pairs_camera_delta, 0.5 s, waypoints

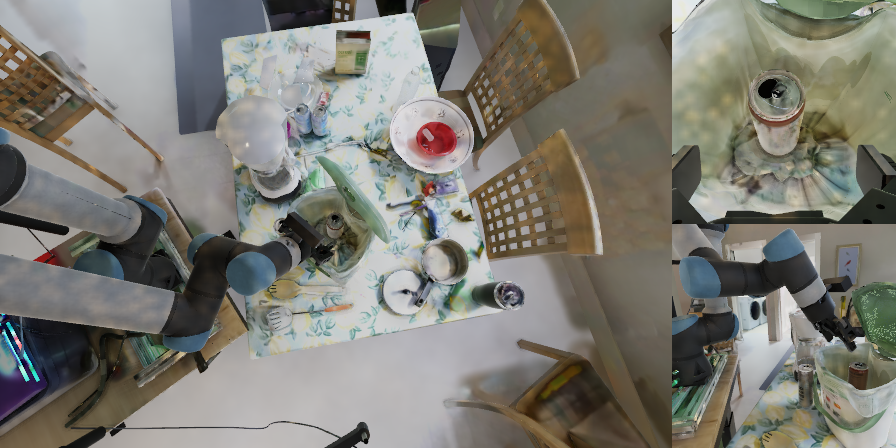R -51 30 749, 37 -22 90, 75 64 -16, 85. Camera 1013, 1 -24 -97

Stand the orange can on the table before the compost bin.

position x=+16 y=-10 z=+41 rotation rx=+0.1 ry=+0.0 rz=-0.1
